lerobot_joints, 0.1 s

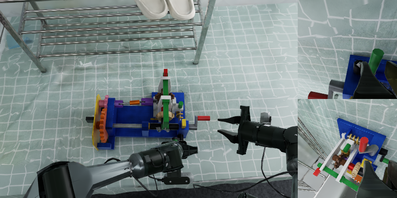R joints -26 67 -34 56 65 31, 240 -240 152, 44 60 -66, -87 9 -49, 29. L joints -70 107 -80 21 51 95, 193 -93 82, 34 -18 -92, 6 98 -17, 29. Camera -8 -1 899, 43 -1 -90, -5 -100 -1
{"right_j1.pos": -26.2, "right_j2.pos": 67.0, "right_j3.pos": -34.0, "right_j4.pos": 56.0, "right_j5.pos": 65.4, "right_j6.pos": 30.9, "right_grip.pos": 31, "left_j1.pos": -69.8, "left_j2.pos": 106.7, "left_j3.pos": -80.1, "left_j4.pos": 20.6, "left_j5.pos": 50.6, "left_j6.pos": 95.3, "left_grip.pos": 30}

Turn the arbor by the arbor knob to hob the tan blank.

{"right_j1.pos": -26.2, "right_j2.pos": 67.0, "right_j3.pos": -34.0, "right_j4.pos": 56.0, "right_j5.pos": 65.4, "right_j6.pos": 30.9, "right_grip.pos": 32, "left_j1.pos": -73.5, "left_j2.pos": 101.3, "left_j3.pos": -83.6, "left_j4.pos": 19.5, "left_j5.pos": 60.6, "left_j6.pos": 95.0, "left_grip.pos": 31}
